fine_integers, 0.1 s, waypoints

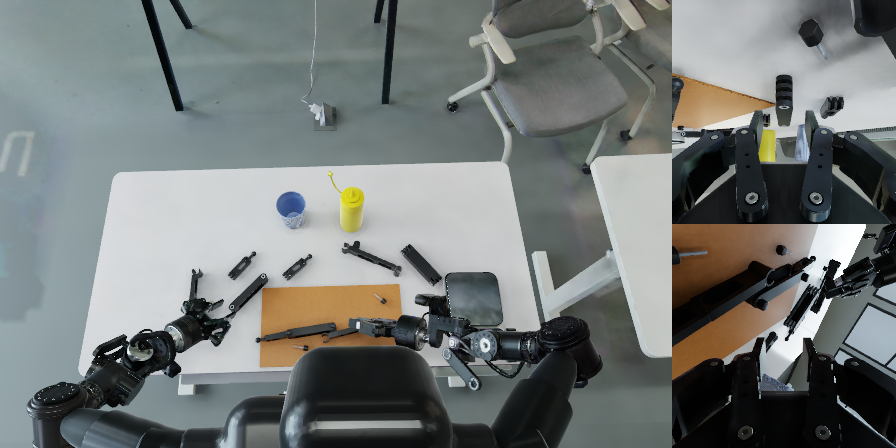R 288 -45 113, 27 84 -47, -26 53 81, 36. L 334 291 54, 56 -52 -64, 68 74 0, 43. Camera 34 -2 1272, 41 1 -91, 0 -100 -1
28769,-4522,11313,-1330,24121,13638,3624,33409,29130,5407,8364,21445,-3908,4322

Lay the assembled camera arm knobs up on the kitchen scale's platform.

29150,-924,9934,-9611,21799,11689,3764,33501,29110,5356,8352,21441,-3897,4364
